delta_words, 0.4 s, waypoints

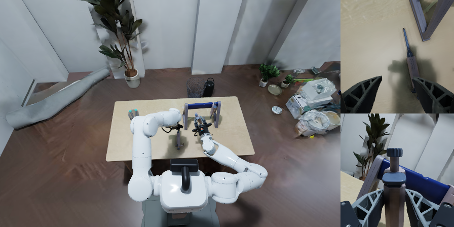R 196 1151 716, -22 3 98, 91 -36 21, 26. L 3 1229 669, 0 98 20, 97 5 -23, 49. Camera 1381, -1 83 55, 100 1 0

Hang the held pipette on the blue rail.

R right 66 up 19 away 25 tipnear 3 cw 7 tipleft 17 close 26 L right 36 down 44 near 5 tipnear 3 ccw 10 tipright 2 open 1
